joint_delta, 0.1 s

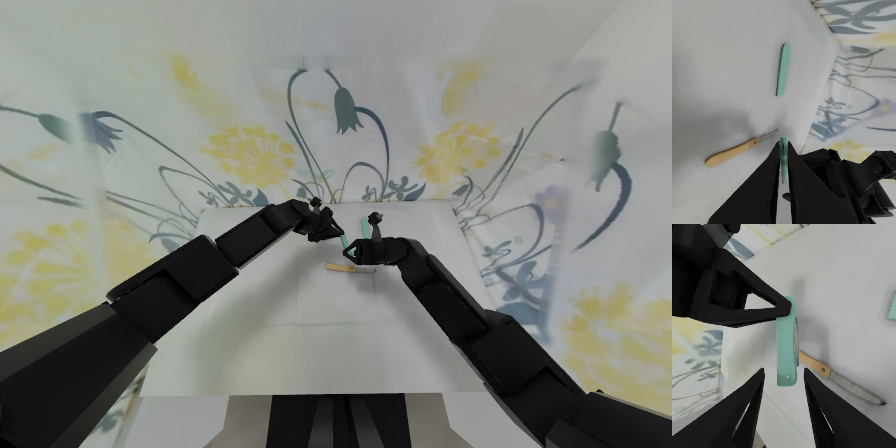R joints -1 18 32 -103 -56 -16 57, 423 -27 114, 22 68 -70, 22 -73 -64, 44. L joints 27 -23 -53 84 104 31 -47, 493 6 107, 0 -77 -63, 20 -62 76, 8. Torso joints 20. Base. Camera 223 23 641, 49 -1 -87, 0 -100 1

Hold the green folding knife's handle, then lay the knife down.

R500500500500500500500502 L500500500500500500500492
